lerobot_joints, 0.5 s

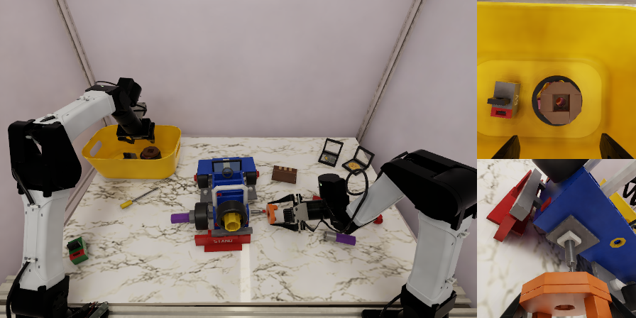R joints 26 110 34 49 -56 -64, 278 -111 56, 9 96 -26, 77 10 63, 58. L joints -8 128 123 -60 -3 -9, 534 342 143, 44 1 -90, 4 -100 1, 69. Camera -161 -1 647, 76 0 -65, 0 -100 1
{"right_j1.pos": 26.5, "right_j2.pos": 110.5, "right_j3.pos": 33.8, "right_j4.pos": 49.1, "right_j5.pos": -56.0, "right_j6.pos": -63.6, "right_grip.pos": 61, "left_j1.pos": -8.1, "left_j2.pos": 128.3, "left_j3.pos": 123.3, "left_j4.pos": -59.5, "left_j5.pos": -2.6, "left_j6.pos": -8.7, "left_grip.pos": 74}

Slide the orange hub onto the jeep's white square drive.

{"right_j1.pos": 26.5, "right_j2.pos": 110.8, "right_j3.pos": 35.8, "right_j4.pos": 47.8, "right_j5.pos": -55.4, "right_j6.pos": -63.4, "right_grip.pos": 18, "left_j1.pos": -8.1, "left_j2.pos": 128.3, "left_j3.pos": 123.3, "left_j4.pos": -59.5, "left_j5.pos": -2.6, "left_j6.pos": -8.7, "left_grip.pos": 74}
